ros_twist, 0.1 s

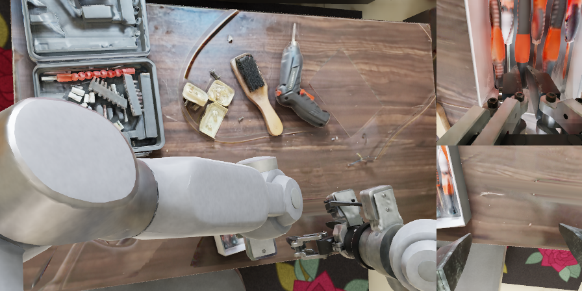R 196 -268 92, 0 0 -100, 25 -97 0, 88. L 287 -139 17, 6 -23 -97, -20 95 -24, 10. Camera 306 200 867, 6 -35 -93, -2 -94 35

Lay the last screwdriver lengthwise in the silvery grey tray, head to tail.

right_twist: {linear: {x: 0.000, y: 0.000, z: 0.000}, angular: {x: 0.00, y: 0.00, z: 0.00}}
right_gripper: {position: 0.088}
left_twist: {linear: {x: -0.004, y: 0.005, z: 0.034}, angular: {x: 0.00, y: 0.00, z: 0.00}}
left_gripper: {position: 0.025}
